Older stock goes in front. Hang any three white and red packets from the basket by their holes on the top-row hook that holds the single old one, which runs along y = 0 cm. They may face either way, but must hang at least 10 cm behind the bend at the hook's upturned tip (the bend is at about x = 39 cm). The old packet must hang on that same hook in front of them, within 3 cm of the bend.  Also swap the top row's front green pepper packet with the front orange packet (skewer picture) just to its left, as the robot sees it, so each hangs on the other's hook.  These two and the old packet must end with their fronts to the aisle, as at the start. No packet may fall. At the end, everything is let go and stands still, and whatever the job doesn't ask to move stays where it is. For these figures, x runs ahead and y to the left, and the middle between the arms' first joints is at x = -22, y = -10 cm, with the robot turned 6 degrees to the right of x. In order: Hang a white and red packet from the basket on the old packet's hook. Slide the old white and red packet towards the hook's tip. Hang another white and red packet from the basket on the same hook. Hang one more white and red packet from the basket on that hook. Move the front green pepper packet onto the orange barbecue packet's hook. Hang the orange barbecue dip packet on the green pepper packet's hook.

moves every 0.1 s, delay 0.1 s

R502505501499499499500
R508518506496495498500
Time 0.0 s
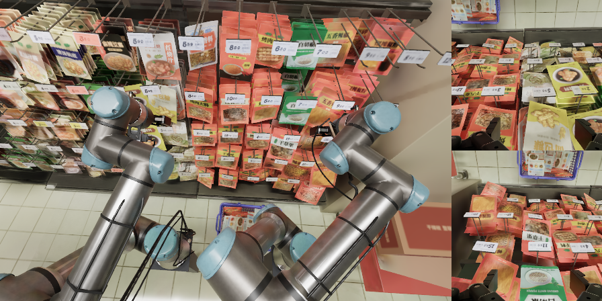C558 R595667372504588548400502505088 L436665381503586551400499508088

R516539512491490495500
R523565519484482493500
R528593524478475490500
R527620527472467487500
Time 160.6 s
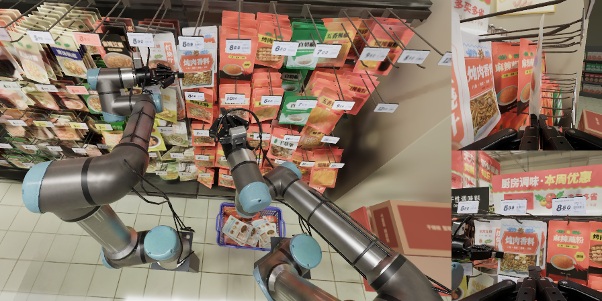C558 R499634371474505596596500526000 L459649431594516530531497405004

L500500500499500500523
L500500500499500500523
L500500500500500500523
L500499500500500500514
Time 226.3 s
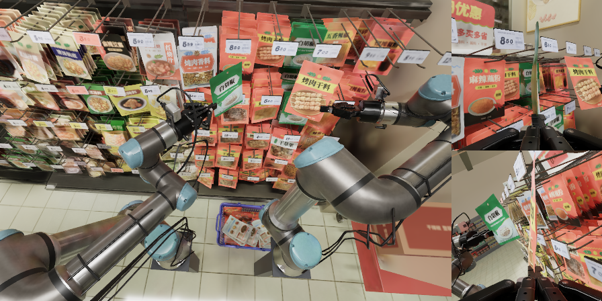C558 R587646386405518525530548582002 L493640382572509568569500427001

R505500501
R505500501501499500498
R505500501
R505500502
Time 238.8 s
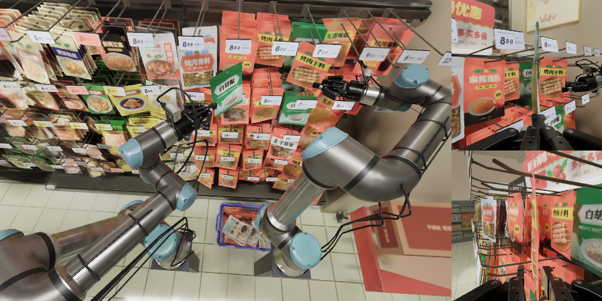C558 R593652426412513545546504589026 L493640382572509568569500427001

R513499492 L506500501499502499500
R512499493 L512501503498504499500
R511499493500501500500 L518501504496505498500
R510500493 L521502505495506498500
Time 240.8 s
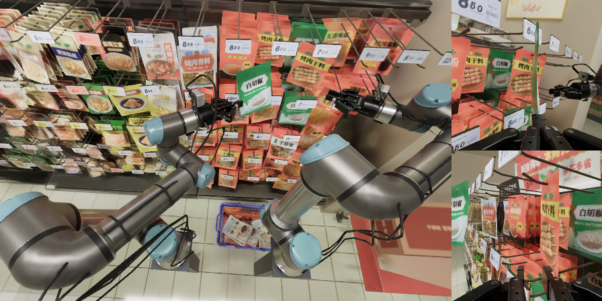C558 R601652408417514555556503583026 L517642387587512548549478416001

R501498478 L522501505495506497500
R501497478 L520501505495506497500
R502495478501499499500 L519501505495505497500
R502494477 L518501505494505497500
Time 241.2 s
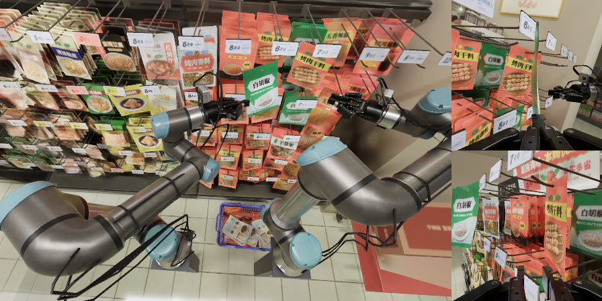C558 R602651403419514556557503582026 L523643388590512543544473414001

R502493477501497499500 L518501505494505497500
R503492476500497499500 L518500505494505497500
R503491477500497499500 L517500504495505498500
R503492478500497498500 L517500504495505498500
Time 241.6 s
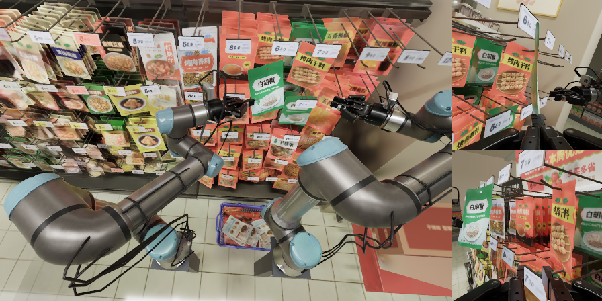C558 R602650398418514555556502583026 L526643389591512539541469414001

R502493482500497499500 L513500503496504498500
R501493484500497499500 L512500503496504498500
R501493485500497499500 L511500503496504499500
R501493486500496499500 L510500503497503499500
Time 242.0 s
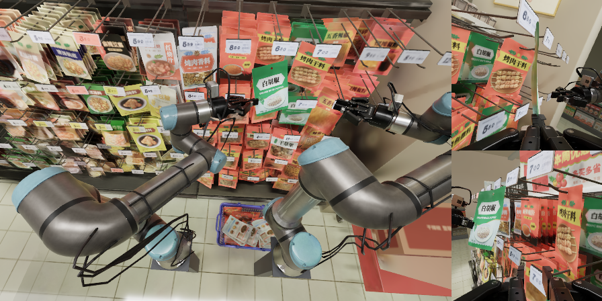C558 R603648393416515552553502585026 L530643390593512534536464414001

R501493486500496499500 L510500503497503499500
R501494487501496499500 L510501503497503499500
R502495488500497499500 L509501503497503499500
R502495489 L508501503497503499500
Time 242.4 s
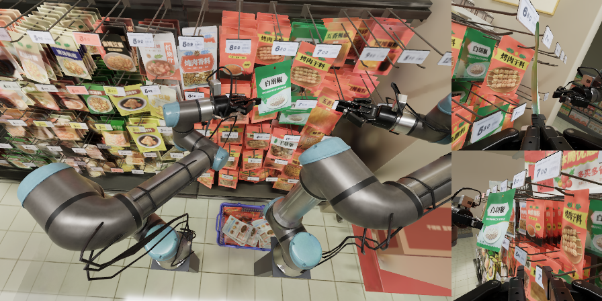C558 R603646390415516550551501586026 L533643391594512532534462414001

R502496490500498499500 L507500503498502499500
R501496491 L506500502498502499500
R501496492500498499500 L506500502
R500496493 L505500502498502499500
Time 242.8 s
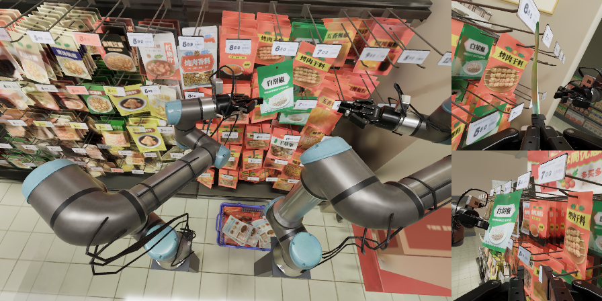C558 R604645388414516549549501587026 L534643391595512530532460414001

R500496493500498499500 L505500502
R500497494 L504500501
R500497494500498499500 L504500501
R501498495 L504500501499501499500
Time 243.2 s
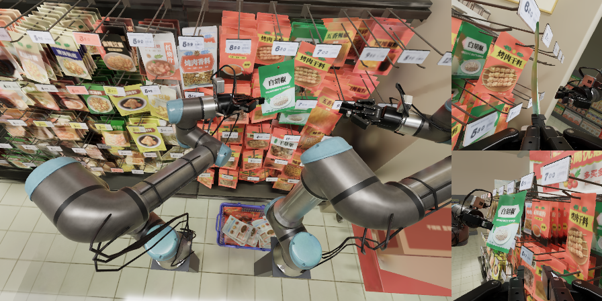C558 R604645386414517547548501588026 L535643391595511528531459414001

R501498495 L504500501
R501498496501498500500 L504500501
R501498496 L503500501499501500500
R500498496 L503500501
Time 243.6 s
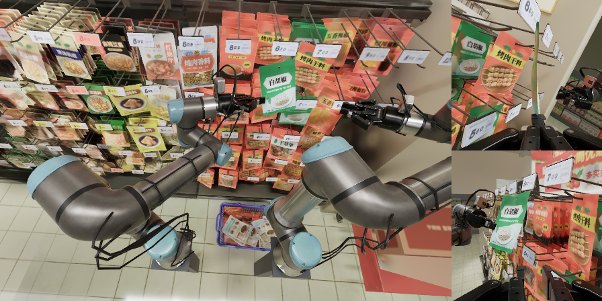C558 R604644385413517546547500588026 L536643392595511528530458414001

R500498496 L503501501498501500500
R500498496 L503501501
R500498496500499500500 L503501501
R500498496 L503501501499501499500
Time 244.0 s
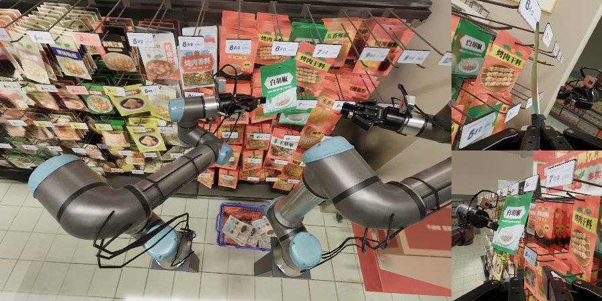C558 R604644384413517546546500589026 L537643392596511527529457414001

R500498496 L503500501
R500499497 L503500501
R500499498
hold
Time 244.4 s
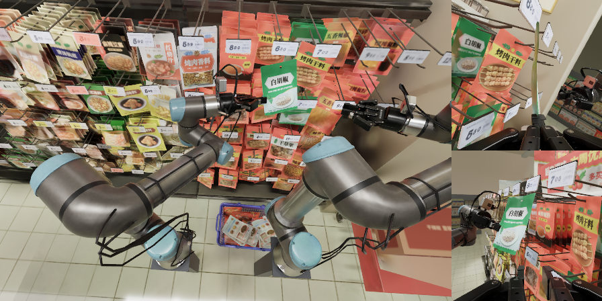C558 R604643383412517545546500589026 L537643392596511526528457415001

hold
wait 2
L499500505499502500500
L499500511499503499500
L498500517498504499500
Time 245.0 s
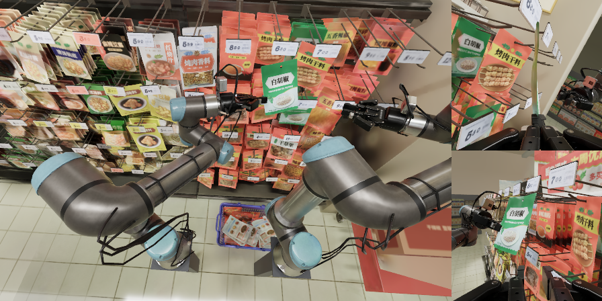C558 R604643383412517545546500589026 L538643393596511525527456414001

L498500520498504499500
L498499516498503499500
L499498516
L499497515
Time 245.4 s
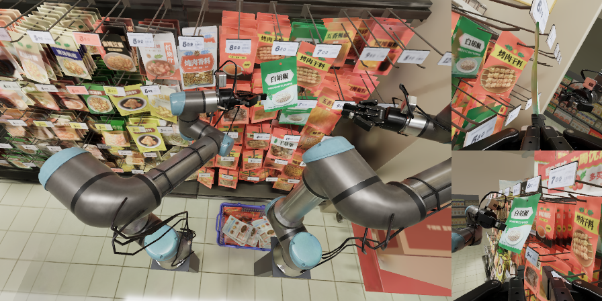C558 R604643383412517545546500589026 L537643397597510522524455414001

L500497515
L500497513
L500496513
L500494514
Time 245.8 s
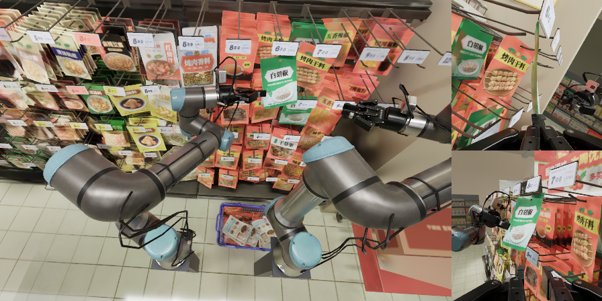C558 R604643383412517545546500589026 L538642400597510522524454414001

L500495513
L500496512
L500498511
L500499509
